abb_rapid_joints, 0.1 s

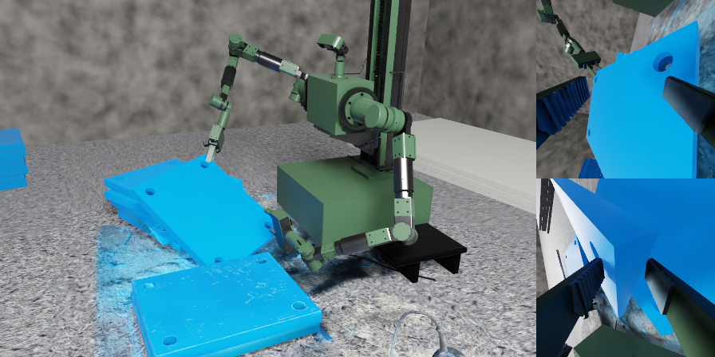R joints 25 55 -52 -106 65 13 116, 497 -272 304, 46 47 -76, -25 -75 -61, 47. L joints 74 59 -38 -77 38 -52 16, 351 137 164, 10 -99 -4, -24 1 -97, 83. Camera 938 1742 965, -32 -88 -34, -94 34 0
T_ROB_R: MoveAbsJ [24.6,55.5,-51.5,-106.2,65.0,13.0,115.9], vmax, fine, tool0;
T_ROB_R: g_MoveTo 47.3;
T_ROB_L: MoveAbsJ [74.2,59.0,-37.6,-76.6,37.6,-51.5,16.3], vmax, fine, tool0;
T_ROB_L: g_MoveTo 83.1;

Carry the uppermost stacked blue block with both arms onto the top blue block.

T_ROB_R: MoveAbsJ [24.4,55.1,-50.9,-106.3,65.4,9.1,115.2], vmax, fine, tool0;
T_ROB_R: g_MoveTo 36.2;
T_ROB_L: MoveAbsJ [74.4,59.0,-37.5,-75.4,37.7,-52.0,17.5], vmax, fine, tool0;
T_ROB_L: g_MoveTo 83.0;
